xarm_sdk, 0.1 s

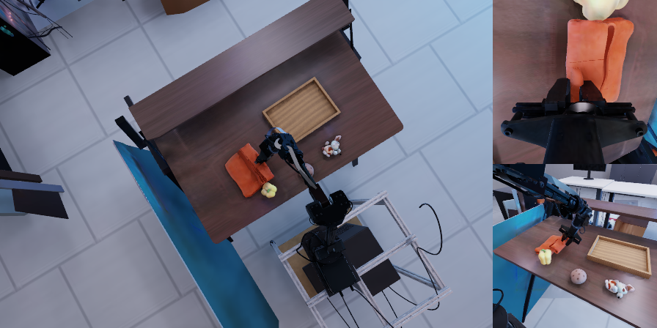R 350 55 44, -9 45 -89, -14 88 46, 9. Camera 239 168 1171, 11 -5 -99, -45 -90 0
arm.set_servo_cartesian([350.1, 55.1, 44.3, 152.6, -1.1, -170.4])
arm.set_gripper_position(159)

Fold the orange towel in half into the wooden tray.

arm.set_servo_cartesian([357.8, 73.6, 93.8, 153.5, -0.5, -169.4])
arm.set_gripper_position(0)
